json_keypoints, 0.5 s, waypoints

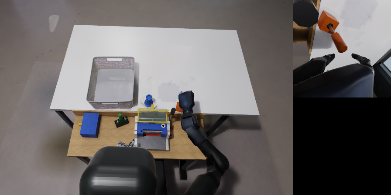R 560 -281 160, 51 -22 -83, 83 37 41, 36, tips -18 93 167, -19 147 180, -22 93 113, -40 97 114, -58 100 109. L 320 14 81, 88 -37 -30, 15 -38 91, 25, tips -11 110 156, -12 160 164, 3 107 105, 22 112 108, 41 115 108. Camera 29 -47 1141, 48 -1 -88, 2 -100 2
{"right": {"points": [499.0, -255.3, 260.1, 537.1, -291.9, 148.7, 583.8, -271.0, 172.0], "thumb": [-17.7, 93.1, 166.9], "index": [-18.7, 146.5, 179.6], "middle": [-21.8, 92.9, 113.3], "ring": [-40.2, 97.2, 113.7], "little": [-57.9, 99.6, 108.7]}, "left": {"points": [214.1, 57.9, 116.6, 323.1, 5.1, 101.2, 316.4, 22.4, 60.1], "thumb": [-11.4, 110.2, 155.5], "index": [-11.7, 160.1, 163.8], "middle": [2.7, 107.1, 105.1], "ring": [22.4, 112.0, 107.6], "little": [40.7, 114.7, 108.5]}}

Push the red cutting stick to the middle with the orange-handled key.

{"right": {"points": [505.4, -249.5, 234.4, 539.7, -285.6, 121.0, 590.9, -262.7, 145.8], "thumb": [-17.7, 94.7, 166.3], "index": [-18.7, 145.9, 179.5]}, "left": {"points": [214.1, 58.0, 116.7, 323.4, 3.9, 104.0, 315.9, 23.5, 57.5], "thumb": [-11.4, 110.8, 155.3], "index": [-11.7, 159.5, 163.7]}}
